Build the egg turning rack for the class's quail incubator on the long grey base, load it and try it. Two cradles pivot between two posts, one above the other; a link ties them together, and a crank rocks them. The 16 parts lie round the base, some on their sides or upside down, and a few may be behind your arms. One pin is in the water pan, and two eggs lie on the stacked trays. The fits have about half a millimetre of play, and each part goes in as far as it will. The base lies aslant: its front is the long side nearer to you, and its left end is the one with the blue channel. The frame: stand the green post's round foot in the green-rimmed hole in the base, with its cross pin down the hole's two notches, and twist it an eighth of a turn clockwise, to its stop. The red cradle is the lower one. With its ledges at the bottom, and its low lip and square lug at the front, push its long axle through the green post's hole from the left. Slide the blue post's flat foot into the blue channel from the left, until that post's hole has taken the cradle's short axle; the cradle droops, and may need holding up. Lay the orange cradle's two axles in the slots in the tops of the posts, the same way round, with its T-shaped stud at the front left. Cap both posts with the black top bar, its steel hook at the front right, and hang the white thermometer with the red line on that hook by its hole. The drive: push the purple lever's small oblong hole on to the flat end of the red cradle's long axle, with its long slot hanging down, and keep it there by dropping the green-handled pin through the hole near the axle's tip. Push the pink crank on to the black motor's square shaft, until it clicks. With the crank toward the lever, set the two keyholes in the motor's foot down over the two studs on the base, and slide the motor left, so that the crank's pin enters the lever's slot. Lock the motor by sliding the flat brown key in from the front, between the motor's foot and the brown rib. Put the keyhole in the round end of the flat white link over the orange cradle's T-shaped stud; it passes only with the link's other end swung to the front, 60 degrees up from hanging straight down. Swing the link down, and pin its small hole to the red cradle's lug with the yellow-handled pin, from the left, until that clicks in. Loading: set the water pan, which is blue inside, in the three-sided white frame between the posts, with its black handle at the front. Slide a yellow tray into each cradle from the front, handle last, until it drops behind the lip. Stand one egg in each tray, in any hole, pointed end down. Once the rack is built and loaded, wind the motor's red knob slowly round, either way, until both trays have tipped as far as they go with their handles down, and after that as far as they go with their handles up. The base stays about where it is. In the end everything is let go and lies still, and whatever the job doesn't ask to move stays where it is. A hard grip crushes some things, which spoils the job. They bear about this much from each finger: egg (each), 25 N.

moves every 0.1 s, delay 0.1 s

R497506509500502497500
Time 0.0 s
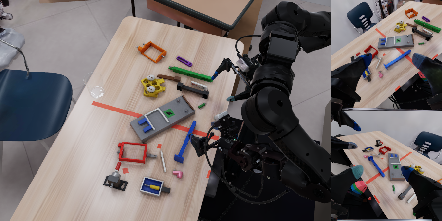C558 R543738425415526454450489586092e628691452 L525739386437541566578525558092e593691323

R494512518500504494500
R487520534501509487490 L501502499
R483527545501513481490
R480528549501516479485
R479527550501517477490
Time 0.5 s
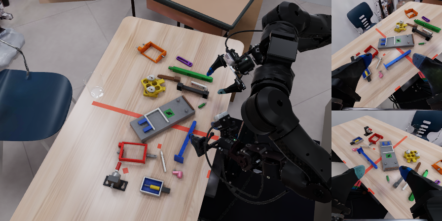C558 R537749442418550471467501594078e624697454 L525739386437541566578525558092e593691323

R478526547501517477486
R478526546501517477490
R477528547501519475485
R475529548500519474489
R473529548500520474483
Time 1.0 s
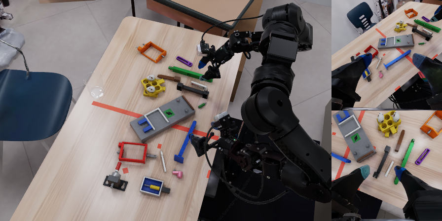C558 R528765466446584495503508600055e607709459 L525739386437541566578525558092e593691323

R474530548501520473488
R477527535500517478487
R481523526501514482492
R489518512500508487495
R492511502499505493500
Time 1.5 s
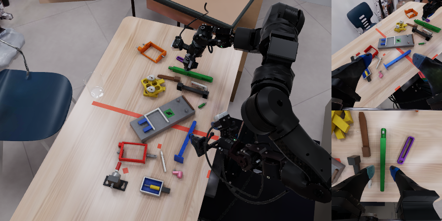C558 R518777483480598506532500595037e581717463 L525739386437541566578525558092e593691323

R497506499500502497500
R498503499
hold
hold
R498500499
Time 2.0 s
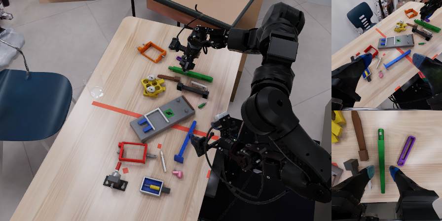C558 R518779483484598507535499594036e576717462 L525739386437541566578525558092e593691323

R498500499
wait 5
R497508499
R494515499499499500500
R496518498
R498517501
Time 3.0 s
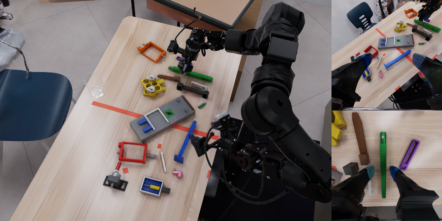C558 R516783483482598506534500594036e574717462 L525739386437541566578525558092e593691323

R500510501500500500464
R500503500500500500464
R500500500500500500479
R501501500500500500487
R501501500500500500487
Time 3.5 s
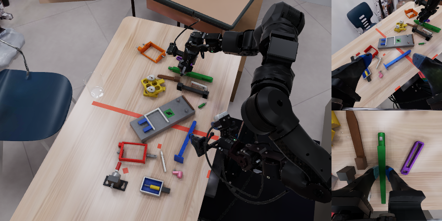C558 R516786483482598506534500594014e571717461 L525739386437541566578525558092e593691323

R501501500500500500487
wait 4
R499491502
R498483503499502501490
R484472493489509502490
R472465485479517503490
R462464478474521506490
R464470472471522506490
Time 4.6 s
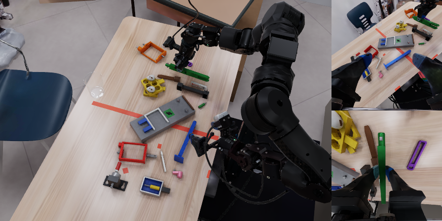C558 R507774477478596486550524583014e567716461 L525739386437541566578525558092e593691323

R470477469469522504490
R469478469469522504490
R469478468469523504490 L494500504502499499500
R469479467469523504490 L489500509503498498500
R471482466468522504490 L472504515506494496487
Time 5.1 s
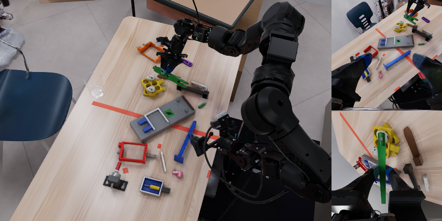C558 R494765463461579453572558539014e558714457 L524739387437541566577524559092e591694324

R471483465468522504490 L458509520508491494487
R474484469472519504490 L450512527508492491481
R477485471476517504490e498504484 L451515532509494488487
R483489479483512502490e500504488 L456511542508499488482
R490494483489506501490 L464509549507503487488
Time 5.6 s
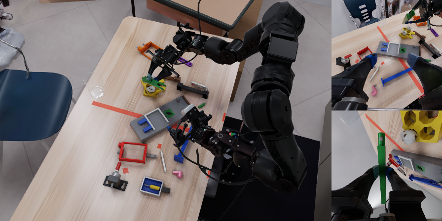C558 R480759447437550441572567482014e554715449 L504746399437544564572502569065e580714337

R493493491493503502490 L473502556511502489482
R497494496496501502490 L481500558512499490487
R499495500 L489492551514494491488e480508532
R499495500 L491483541516488494493e489503525
R499496499 L494486525509490497500
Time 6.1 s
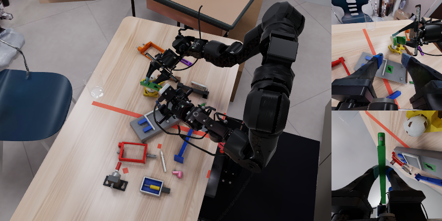C558 R479758444435546440570566475014e554716446 L493745425442541570566474570041e565725356

R499496499 L497492514504494497500
R499497499 L496496504501496499500
R499498500 L498499502e494501496
Le493501494
hold
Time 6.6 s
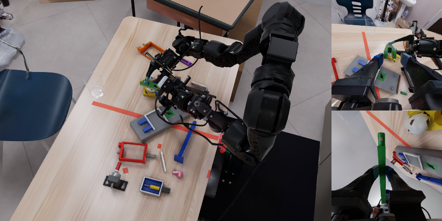C558 R478758444434545439570567474014e554716447 L491742431437539567559468574039e563725361

hold
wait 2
L493504503500501500500
L487508507500502499500
L485509511
L486508514501499500500e475500503
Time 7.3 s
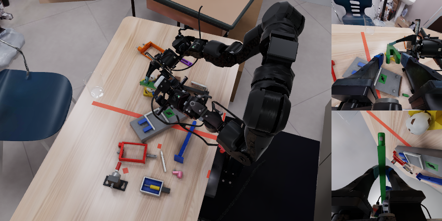C558 R478757444434545439570567473014e554716447 L488744432438539568560468573039e559725361

L493503511501500500462e482499499
L498503503498501500462
L500501500500500500478
L501501500500500500479
L501501500500500500479
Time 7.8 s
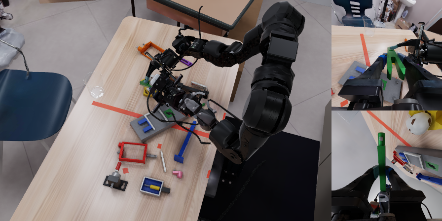C558 R478757444434544439570567473014e554716447 L485745435438538568560467573022e554725362

L501501500500500500479
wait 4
R500500500500500499514
R500500500500500499514
R500500500500500500510
L499497501
L499498501
hold
R507497506
R512494512
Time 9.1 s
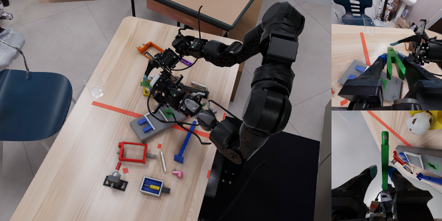C558 R478756444435544438570567473026e556717447 L485746435438539568559467573022e553725361

R519492519505500502500
R524491525509500504500 Le489499490
R523497524516499509500 Le487499489
R520504522522499513500 L498497500
R515506514517500510500 L501496499497505500490
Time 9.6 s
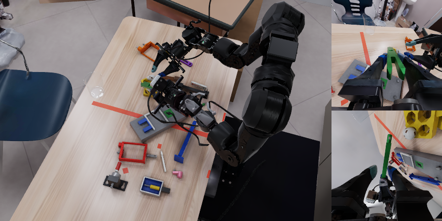C558 R487753453430546445562577486026e563720448 L485747435438539568560468573022e551725359

R511506510511501505500 L505496498493510500490
R505503506506500502500 L507493496486519502490
R503502503 L512493496480527502490e462489478
R502502502 L512491495478530503490e457485482
R501502501 L513492494477532503490
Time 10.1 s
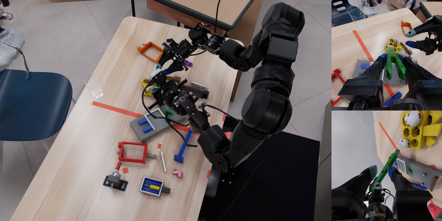C558 R490754456427547451556583496026e568721447 L490746433461557572581484556022e541722354

R501502501 L514494493476532502490
R502502501 L512495492475531502490
R501502501 L512497491475530501490
R501502501 L511498491475529501490
L512499495480525500490
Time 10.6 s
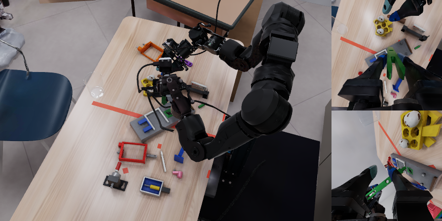C558 R490754456427547451556583497026e568721447 L498743429499588548600503497022e522712357

L510500496483521500490
L507510494489510499490e483482502
L502517495496501498490e488487493
L499515491497498498490
L498508491497497498490
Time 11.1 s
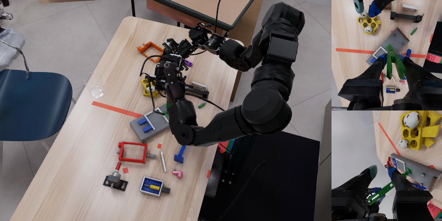C558 R490754457427547451556583497026e568721447 L501746429507594535597502477022e516706362

L499503495498498498490
L499503494498498498490
L500503494498497498490
L501504495498498498490
L499503496
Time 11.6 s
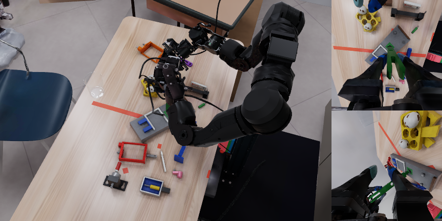C558 R490754457427548451556583497026e568721447 L501747428507594534597501478022e515706361

L499501498
hold
hold
hold
L500501502501499500490
L499502504
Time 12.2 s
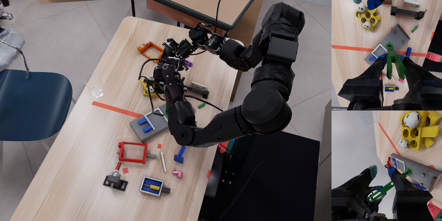C558 R490754457427548451556583497026e568721447 L501747428508594534598500478022e515705361

L500502503
L501502501e496496499
L502500502e496496499
hold
hold
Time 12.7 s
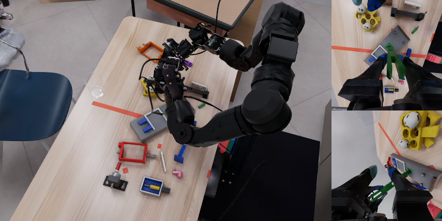C558 R490754457427548451556583497026e568721447 L501748429507594534598500479022e514704361

hold
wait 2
L500503500
L500506500
L501506500
L502508500e496494498
